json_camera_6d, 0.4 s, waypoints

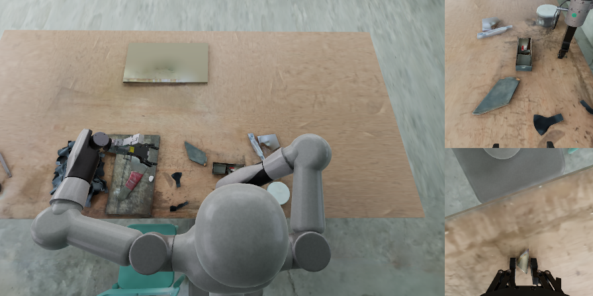R 26 253 1151, -1 34 94, -94 -31 10, 21. L -314 37 1067, 69 24 68, 0 94 -34, 69. Camera 1179, 2 -34 -94
{"right": {"position": [0.026, 0.253, 1.151], "rotation": [-0.331, 0.886, -0.324, -0.944, -0.314, 0.103], "gripper": 0.021}, "left": {"position": [-0.314, 0.037, 1.067], "rotation": [0.725, -0.239, -0.646, 0.005, 0.940, -0.342], "gripper": 0.069}}

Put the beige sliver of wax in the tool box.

{"right": {"position": [0.026, 0.256, 1.150], "rotation": [-0.336, 0.883, -0.328, -0.942, -0.319, 0.106], "gripper": 0.002}, "left": {"position": [-0.314, 0.037, 1.067], "rotation": [0.725, -0.238, -0.646, 0.004, 0.940, -0.342], "gripper": 0.069}}
